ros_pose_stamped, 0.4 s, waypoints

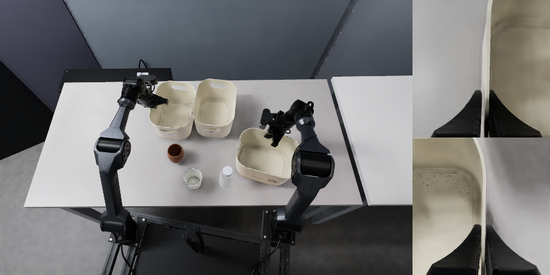R 350 -279 118, 6 35 -94, 95 -31 -6, 4. L 511 211 118, 28 -11 -95, -15 -99 6, 4. Camera -139 -33 1045, 46 1 -89, -1 -100 -2
right_pose: {position: {x: 0.3504, y: -0.2791, z: 0.1175}, orientation: {x: -0.800, y: -0.573, z: -0.127, w: 0.128}}
right_gripper: {position: 0.0036}
left_pose: {position: {x: 0.5108, y: 0.2113, z: 0.1176}, orientation: {x: 0.986, y: -0.071, z: 0.146, w: 0.043}}
left_gripper: {position: 0.0037}

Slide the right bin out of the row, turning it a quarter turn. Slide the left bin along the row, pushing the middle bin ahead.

right_pose: {position: {x: 0.3500, y: -0.2791, z: 0.1176}, orientation: {x: -0.802, y: -0.570, z: -0.127, w: 0.128}}
right_gripper: {position: 0.0433}
left_pose: {position: {x: 0.5107, y: 0.2104, z: 0.1185}, orientation: {x: 0.985, y: -0.072, z: 0.149, w: 0.045}}
left_gripper: {position: 0.0423}
